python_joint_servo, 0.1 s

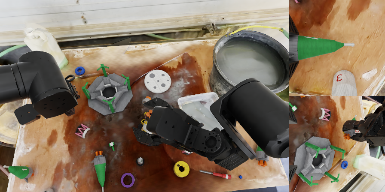R joints -58 -52 45 -147 -117 66 -51, 335 -12 248, 48 56 -68, 86 -47 22, 67. L joints -115 39 -124 -108 -83 -70 -20, 468 269 90, 31 16 -94, 85 39 35, 41. Camera 155 -5 761, 44 -3 -90, -7 -100 0
right.servo_j([-1.019, -0.908, 0.778, -2.565, -2.050, 1.160, -0.889])
right.gripper.move(0.067)
left.servo_j([-2.009, 0.686, -2.159, -1.887, -1.444, -1.221, -0.349])
left.gripper.move(0.041)

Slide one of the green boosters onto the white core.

right.servo_j([-1.031, -0.856, 0.779, -2.570, -1.930, 1.259, -0.771])
right.gripper.move(0.068)
left.servo_j([-2.070, 0.737, -2.135, -1.948, -1.542, -1.194, -0.156])
left.gripper.move(0.000)
